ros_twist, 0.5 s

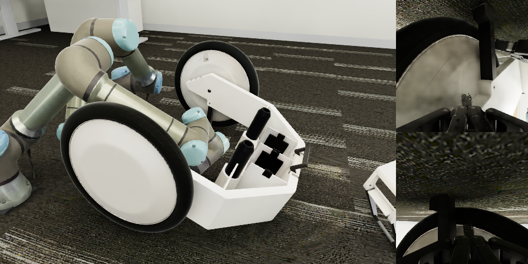R 520 -296 68, -42 -85 -33, 90 -43 -4, 0. L 407 -298 183, 71 -68 -17, 69 72 -2, 0. Camera 888 -900 707, -30 82 -49, 94 35 0

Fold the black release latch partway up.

right_twist: {linear: {x: -0.005, y: 0.001, z: -0.002}, angular: {x: 0.00, y: 0.00, z: 0.00}}
right_gripper: {position: 0.000}
left_twist: {linear: {x: 0.001, y: 0.000, z: 0.014}, angular: {x: 0.00, y: 0.00, z: 0.00}}
left_gripper: {position: 0.000}
